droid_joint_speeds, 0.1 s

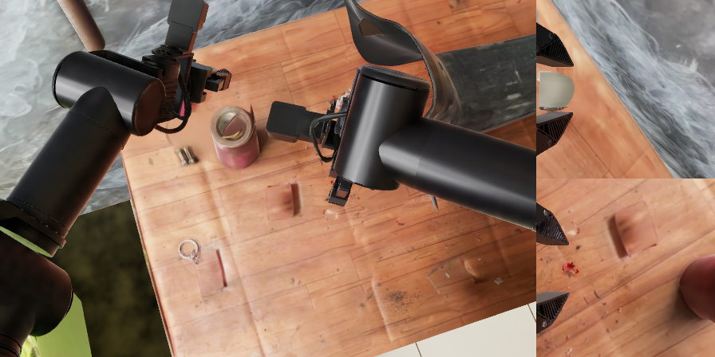R joints -90 -27 102 -89 -49 70 35, 477 -128 40, 0 1 -100, 96 -27 0, 53. L joints -68 13 -63 -44 65 48 10, 689 99 18, 52 -18 -83, -34 -94 0, 52. Camera 208 -6 944, 29 0 -96, -1 -100 0

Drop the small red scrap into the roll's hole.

[0.00, 0.00, 0.00, 0.00, 0.00, 0.00, 0.00, 0.50, -0.05, -0.07, -0.03, 0.15, -0.03, 0.02, -0.05, 0.43]
